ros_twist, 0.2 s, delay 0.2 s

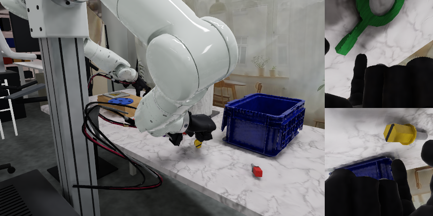R 341 -250 52, 53 49 -69, -68 73 -1, 31, tips -18 -136 198, -7 -171 192, -30 -138 94, -13 -136 83, 2 -128 80. L 631 391 35, -5 7 -100, 95 30 -2, 47, tips -44 138 190, -31 187 187, -29 139 86, -18 136 76, 1 130 70. Camera -291 -662 371, 70 65 -29, 68 -73 0

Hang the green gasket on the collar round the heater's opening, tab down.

right_twist: {linear: {x: 0.000, y: 0.000, z: 0.000}, angular: {x: 0.00, y: 0.00, z: 0.00}}
right_gripper: {position: 0.034}
right_thumb: {thumb_x: 0.000, thumb_y: 0.000, thumb_z: 0.000}
right_index: {index_x: 0.000, index_y: 0.000, index_z: 0.000}
right_middle: {middle_x: 0.000, middle_y: 0.000, middle_z: 0.000}
right_ring: {ring_x: 0.000, ring_y: 0.000, ring_z: 0.000}
right_little: {little_x: 0.000, little_y: 0.000, little_z: 0.000}
left_twist: {linear: {x: -0.001, y: -0.002, z: -0.032}, angular: {x: 0.00, y: 0.00, z: 0.00}}
left_gripper: {position: 0.049}
left_thumb: {thumb_x: 0.000, thumb_y: 0.000, thumb_z: 0.000}
left_index: {index_x: 0.000, index_y: 0.000, index_z: 0.000}
left_middle: {middle_x: 0.000, middle_y: 0.000, middle_z: 0.000}
left_ring: {ring_x: 0.000, ring_y: 0.000, ring_z: 0.000}
left_little: {little_x: 0.000, little_y: 0.000, little_z: 0.000}
